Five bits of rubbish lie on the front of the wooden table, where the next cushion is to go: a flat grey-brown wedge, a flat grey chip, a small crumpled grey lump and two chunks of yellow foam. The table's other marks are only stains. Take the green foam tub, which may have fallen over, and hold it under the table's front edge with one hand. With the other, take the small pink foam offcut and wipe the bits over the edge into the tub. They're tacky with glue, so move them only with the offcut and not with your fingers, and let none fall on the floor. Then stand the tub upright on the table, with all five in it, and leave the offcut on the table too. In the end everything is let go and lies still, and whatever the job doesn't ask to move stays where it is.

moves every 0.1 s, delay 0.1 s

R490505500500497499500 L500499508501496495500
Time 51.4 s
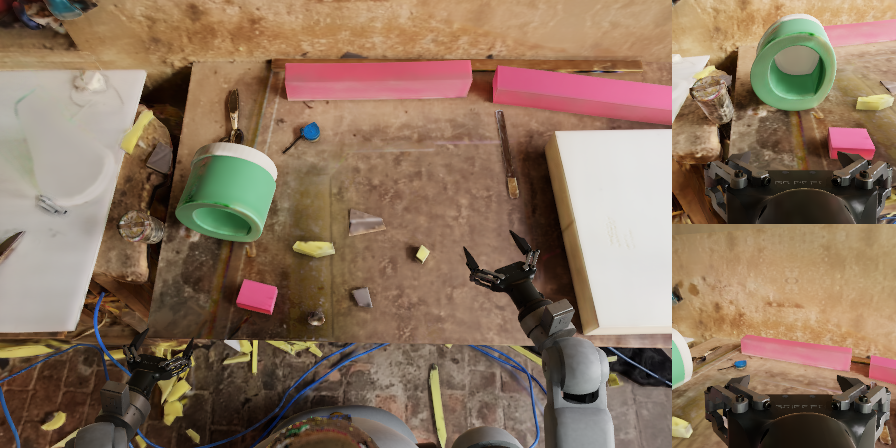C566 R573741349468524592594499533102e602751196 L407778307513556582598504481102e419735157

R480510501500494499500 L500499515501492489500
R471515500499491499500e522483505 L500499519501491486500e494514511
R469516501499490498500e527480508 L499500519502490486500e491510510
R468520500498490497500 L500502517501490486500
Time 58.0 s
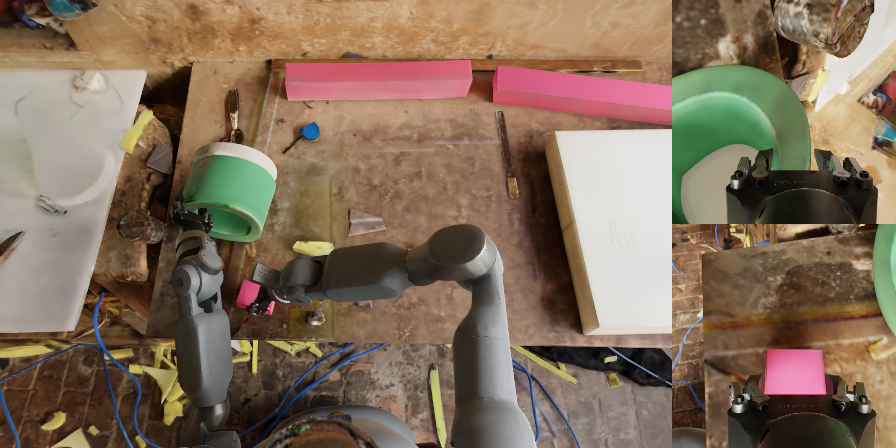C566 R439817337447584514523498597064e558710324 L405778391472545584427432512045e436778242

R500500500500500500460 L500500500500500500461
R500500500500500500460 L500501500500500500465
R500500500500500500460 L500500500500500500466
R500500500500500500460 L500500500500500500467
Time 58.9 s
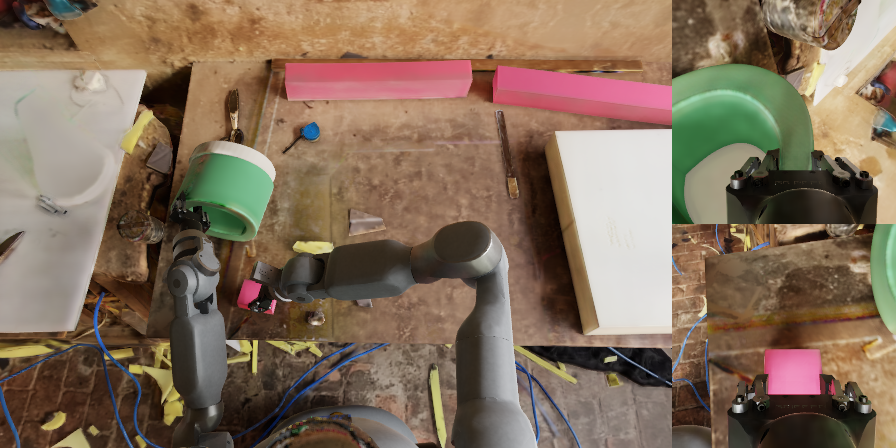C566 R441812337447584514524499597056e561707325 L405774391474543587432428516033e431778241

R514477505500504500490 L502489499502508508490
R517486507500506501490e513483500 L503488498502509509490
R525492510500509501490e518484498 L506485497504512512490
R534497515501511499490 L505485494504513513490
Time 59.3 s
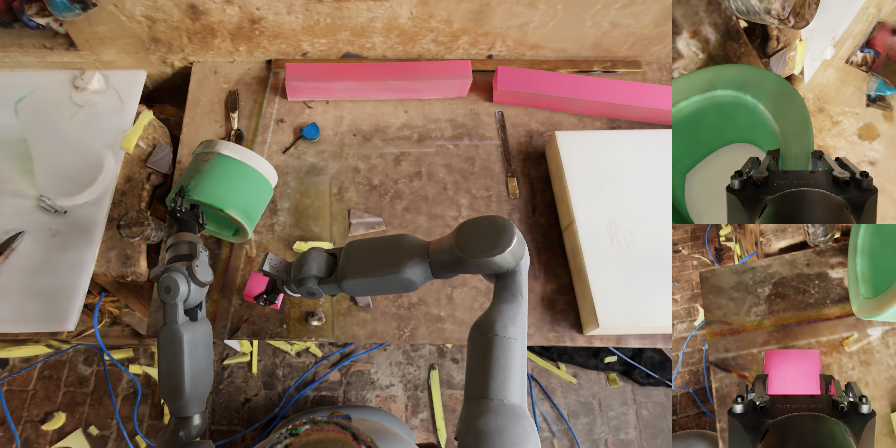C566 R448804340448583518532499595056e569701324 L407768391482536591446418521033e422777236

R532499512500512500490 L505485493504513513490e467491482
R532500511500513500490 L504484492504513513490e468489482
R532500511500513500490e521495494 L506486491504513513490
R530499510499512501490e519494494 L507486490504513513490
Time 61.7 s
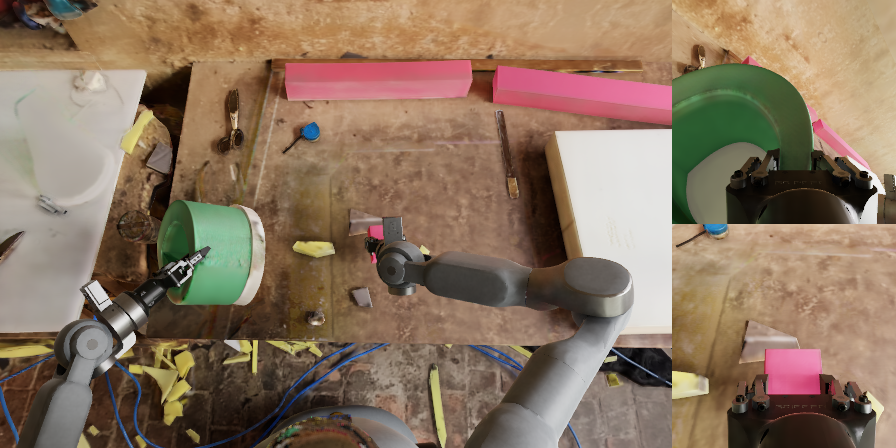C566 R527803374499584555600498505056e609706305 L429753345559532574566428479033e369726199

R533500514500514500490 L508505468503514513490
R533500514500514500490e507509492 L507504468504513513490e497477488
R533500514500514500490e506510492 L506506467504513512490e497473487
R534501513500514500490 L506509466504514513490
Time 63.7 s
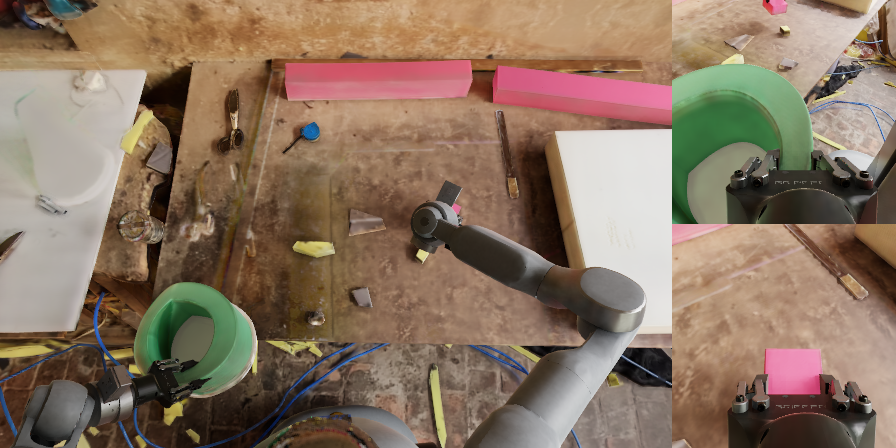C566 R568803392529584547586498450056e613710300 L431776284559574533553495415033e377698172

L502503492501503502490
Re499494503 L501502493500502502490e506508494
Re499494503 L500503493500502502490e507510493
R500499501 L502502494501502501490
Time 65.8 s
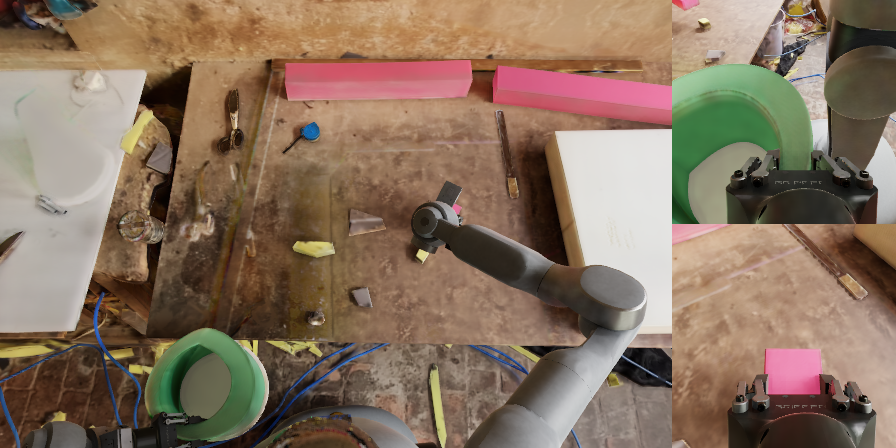C566 R568803392529584547586498449056e613708301 L434782254563576515520503402033e393697158

L516526486500506499490
L518528493500505499490
L516530498500504500490
Re499495503 L517530500500503499490
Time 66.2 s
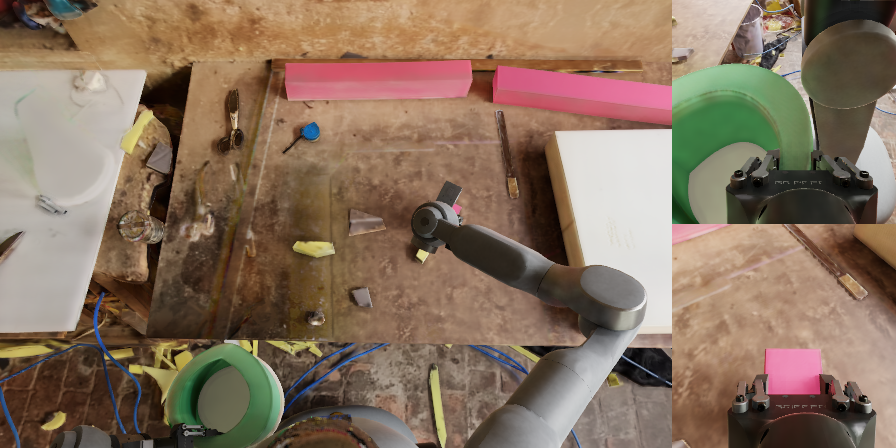C566 R568803392529584547586498449056e613708301 L440794249564576509511503401032e390698160

Re498495503 L516531500499503499490
L515532499499503500490e487520515
L515532499500503500490e489521515
L516531499500503499490
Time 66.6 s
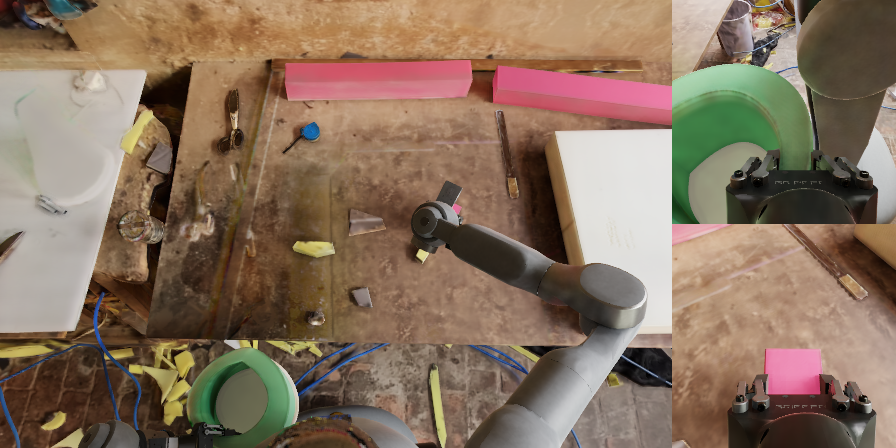C566 R568803392529584547586498449056e613707301 L447806249565576506506503400032e384705167

L515531499499503500490
L515532499499503500490
L515531500500504500490
L514532499500503500490
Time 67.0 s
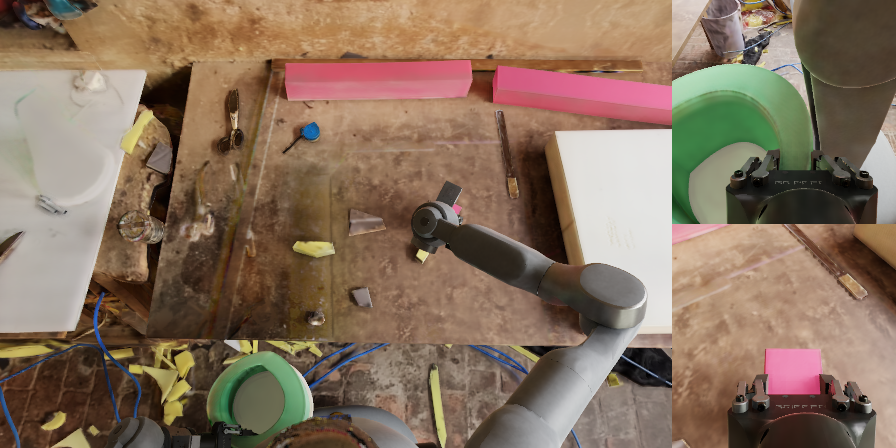C566 R568803392529584547586498449056e613707301 L454819249565576503501503400032e380714174

L515532499500503500490
L515533499499503500490
L515532500499503500490
R499508500 L517531501500503500490
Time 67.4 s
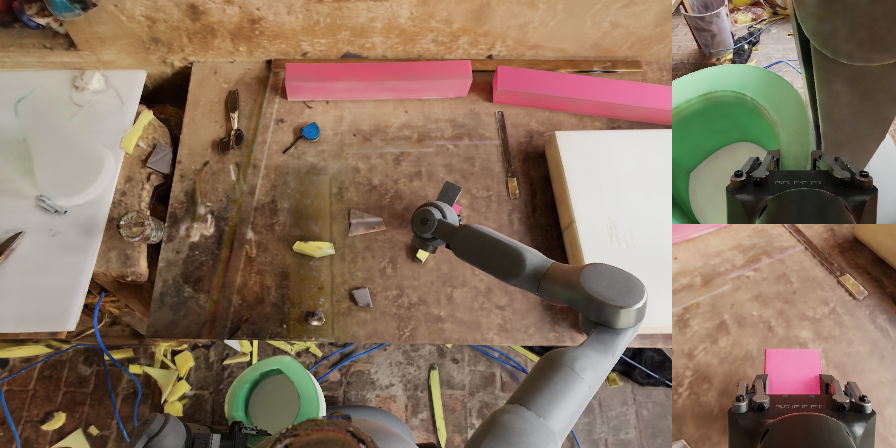C566 R568803392529584547586498449056e612707301 L460832249565576499496503400032e380726180

R499517499 L519530502500504500490
R500526496 L523524506500504500490
R500530494 L526519509499505500490
R500527494 L530512511499506500490
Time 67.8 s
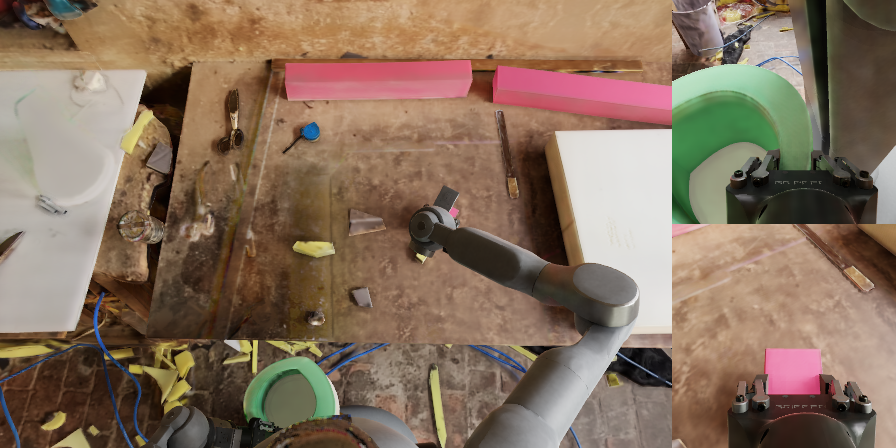C566 R567810392528583547586499450056e611710302 L469843250565576495489503401032e385739185

R500522495 L530507514500505500490
R496512489 L532502515500505499490
R491505481 L531500516500506500490
R486502473 L531500517500506500490
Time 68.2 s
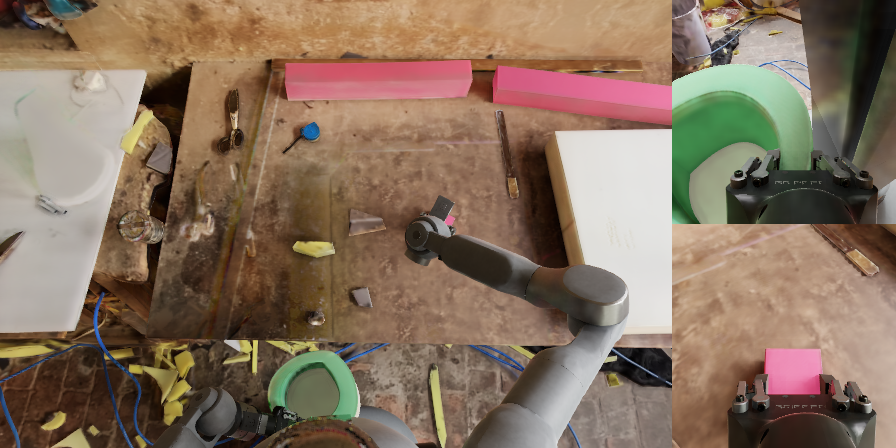C566 R565816389529583547586499449056e610713302 L482845256564576489481502402032e391752192

R485502470e505509493 L532499516500506499490
R484503469499498500490e505510492 L531500515500506500490
R483503469 L530500516500505500490
R484501470500498500490 L531500516500505499490
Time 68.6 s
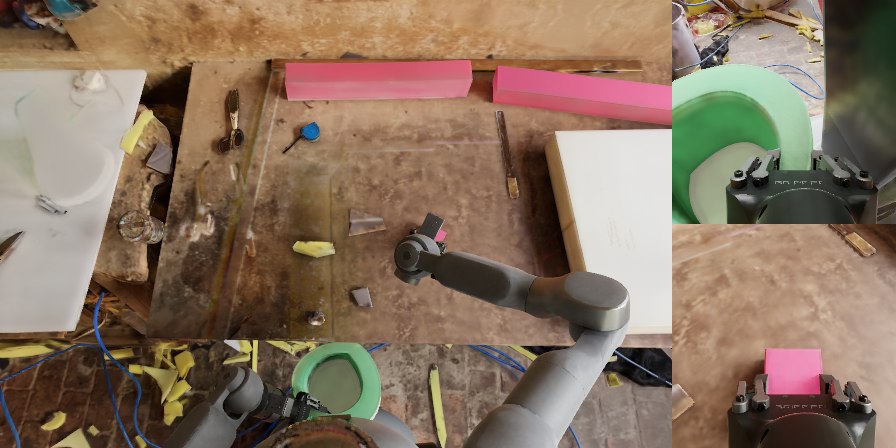C566 R559816378528583547587499450056e611715300 L494845263563576484473502404032e399763203

R483501470500497500490 L530501515500506500490e514518534
R484503468499497500490 L529501514500505500490e511514536
R484503469499496500490 L527500513500505500490
R484502469499495500490 L523501510499505500490
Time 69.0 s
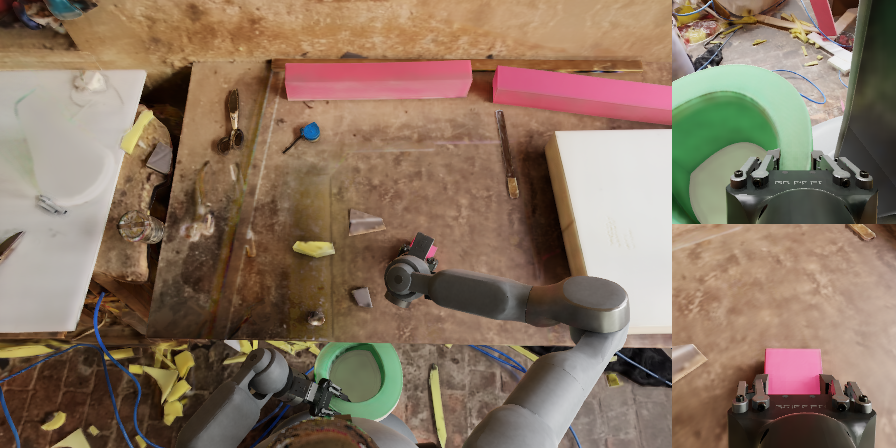C566 R552816366526583549589499454056e611716300 L507844269562576480466503406032e405770215

R485502469499495500490 L520501511499504500490
R485502469499494500490 L515502509500503500490e504504524
R485502468499493499490 L514501507e500501524
R486502468499493499490 L510502505500502501490
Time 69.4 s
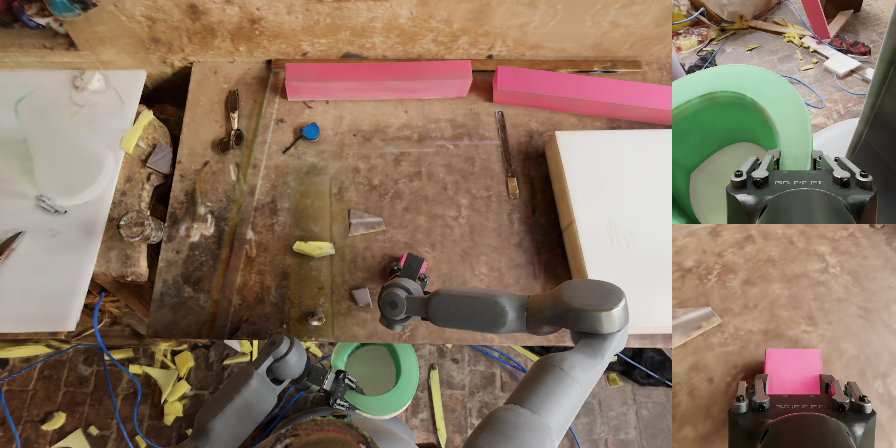C566 R545816355522583551592499461056e611717299 L515844273561575476461503408032e410773225

R485503468499492500490 L509501504
R484502468499490500490 L508500504499502500490
R486502466499490500490 L506501504e499499516
R488502467499490500490 L506501504e496498516
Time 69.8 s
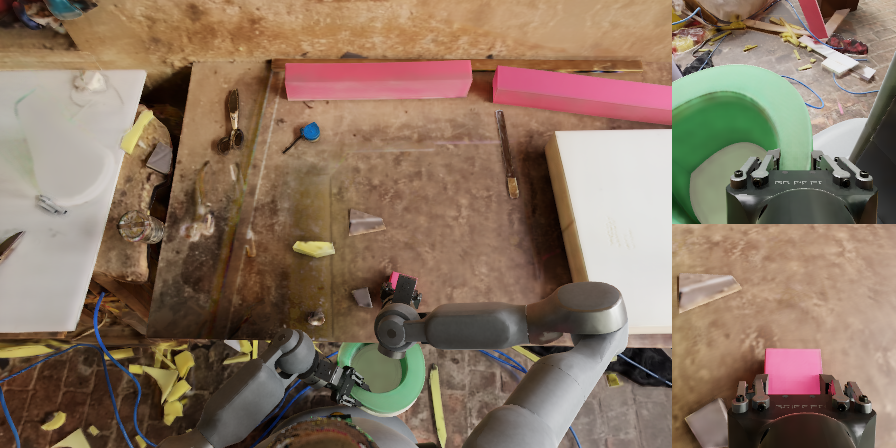C566 R538816343516583554596499473056e612718299 L519844275560575474458502409032e412774230

R489503467499489500490 L504502503501501500490
R491502469499488499490 L502501501
R492502470499489499490e503497498 L501501500
R493502474499490500490 Le495497509
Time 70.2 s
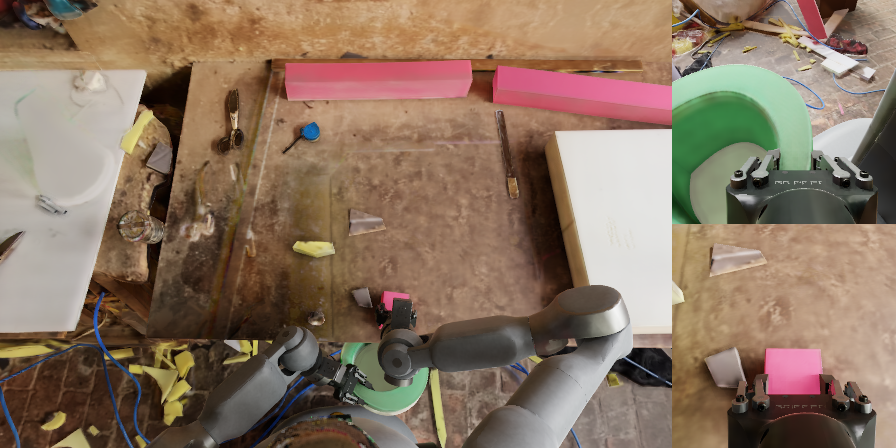C566 R533816331507583555599498489056e613718297 L520844276560575474457503410032e411773234

R494501478499491500490 Le493496510
R499494490499495500490
R501487500
R502483507
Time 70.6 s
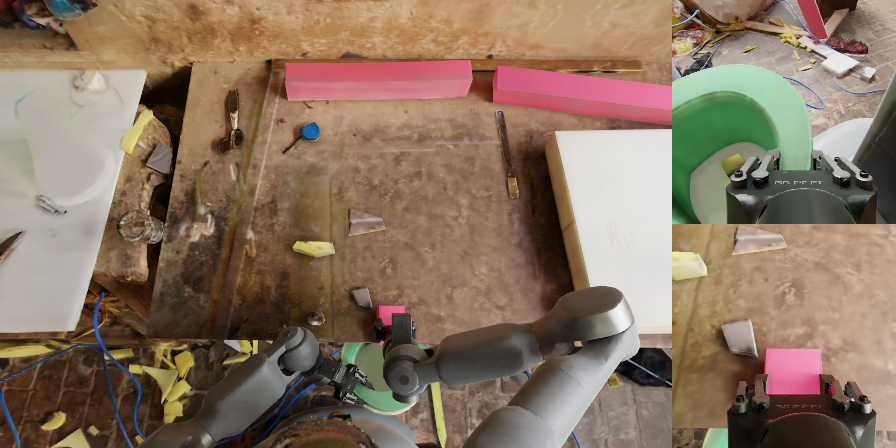C566 R531815324501584554600499500056e614717296 L520844276560575474457503410032e409772236

R501484507
R501486506 Le494497509
R501488505 Le494496510
R501491505
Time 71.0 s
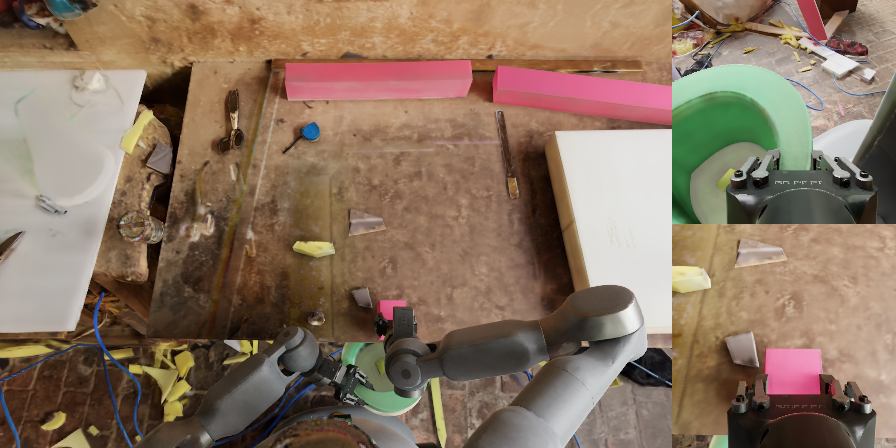C566 R531810326501584554600499500056e616713296 L520844276560575474457503410032e409772237

R501492504e498492504
R502492504e498491505
R501493503
R500494502
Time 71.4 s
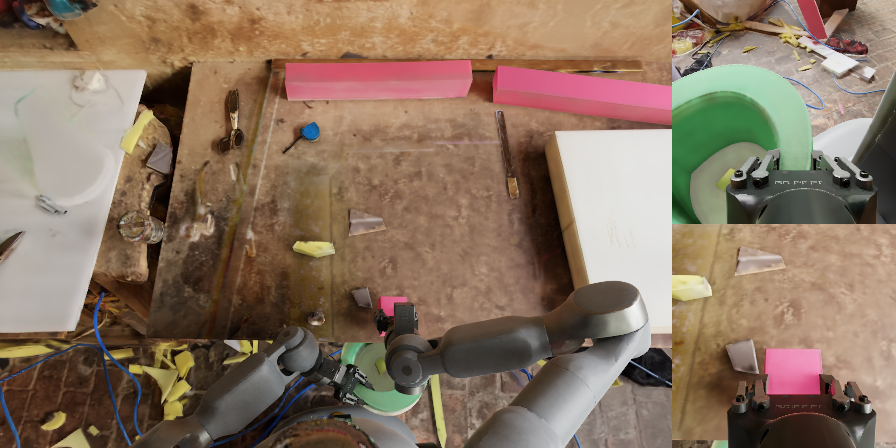C566 R531807328501584555600499500056e616710297 L520844276560575474457503410032e408772238

R500496502 Le496498507
R501497502 Le497498507
R502498502
R502499501
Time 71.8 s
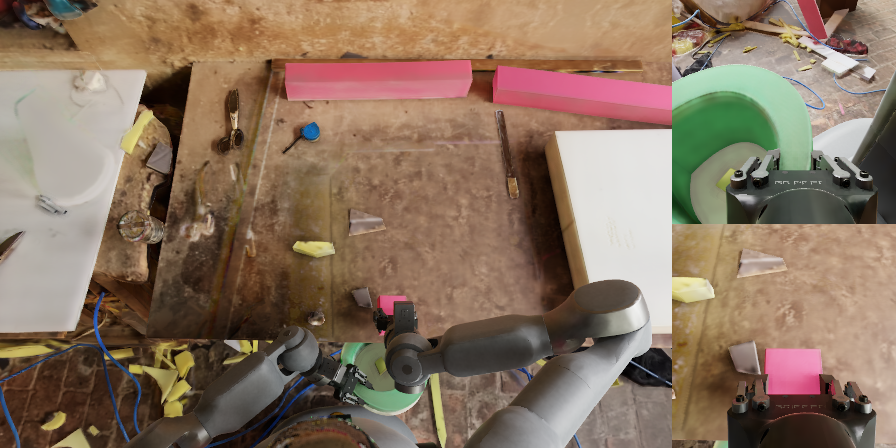C566 R531806328501584555600499500056e616709297 L520844276560575474457503410032e407771239

R501499501e498498503
Re498498503
hold
hold
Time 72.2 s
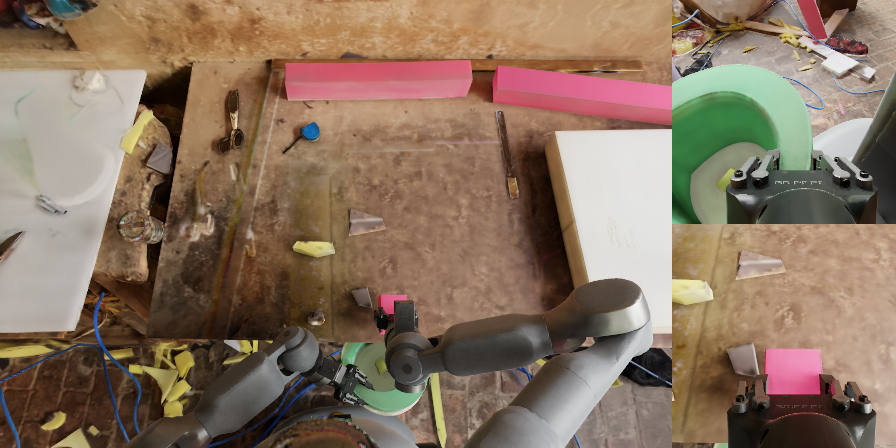C566 R531805328501584555600499499056e616709298 L520844276560575474457503410032e407771239

hold
R495500509 L496499500500498500490
R489500518500498500490 L491499500500497500490
R483498530502497500490 L490499499499496500490
R483498533501497500490 L493499499500496500490
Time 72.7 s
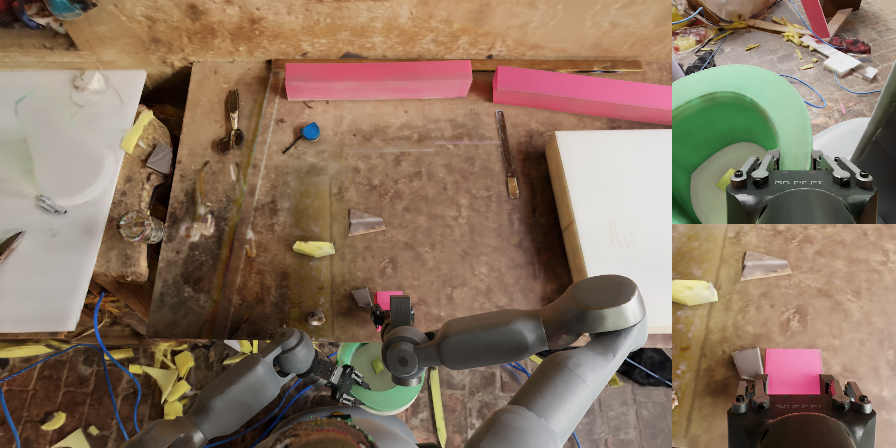C566 R528806332500584554600498502056e614708300 L518845276561576475460502408032e405770237

R481497534501496500490 L494499499
R482496535502496500490 L495498499500498500490
R482497533501497500490 L497498501
R482498534501497500490
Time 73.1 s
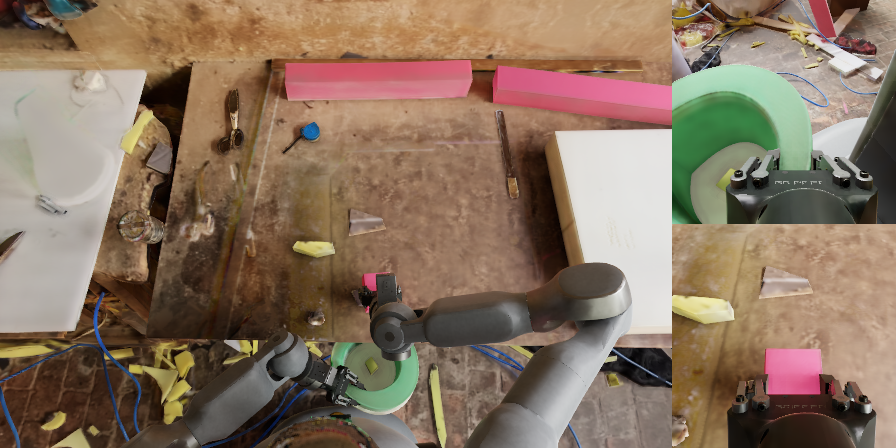C566 R521806343497584554600498508056e608707305 L515845276561576478463502407032e402769235

R481497535501497501490
R483497534501497501490
R483499534501497500490
R482501533501497500490
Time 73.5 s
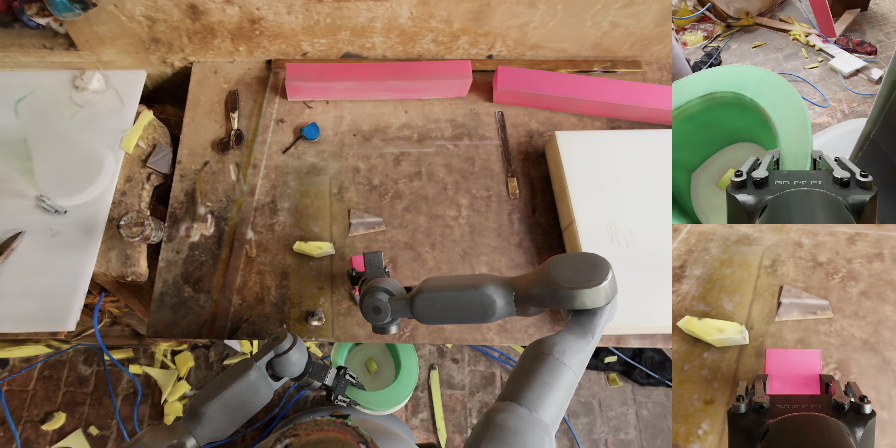C566 R513806356494584554599499513056e603707309 L515844276561576478464502407032e402769235

R486513524e488513505
R492524515501499500490e490520501
R498530501
R501525498
